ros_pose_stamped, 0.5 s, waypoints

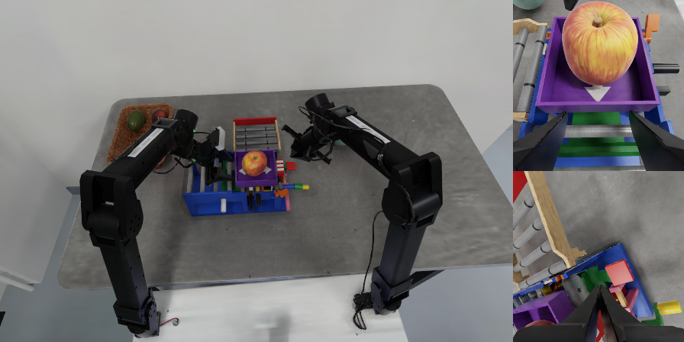R 412 -123 140, 27 41 -87, -45 -75 -49, 0. L 374 69 146, -2 -71 -71, -100 3 1, 61. Camera -134 23 865, 57 -4 -82, -8 -100 -1
right_pose: {position: {x: 0.4118, y: -0.1229, z: 0.1401}, orientation: {x: -0.931, y: 0.263, z: -0.076, w: 0.241}}
right_gripper: {position: 0.0000}
left_pose: {position: {x: 0.3742, y: 0.0692, z: 0.1459}, orientation: {x: 0.646, y: -0.660, z: 0.265, w: 0.277}}
left_gripper: {position: 0.0613}

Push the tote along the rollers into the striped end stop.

left_pose: {position: {x: 0.3751, y: 0.0558, z: 0.1464}, orientation: {x: 0.645, y: -0.659, z: 0.268, w: 0.278}}
left_gripper: {position: 0.0601}
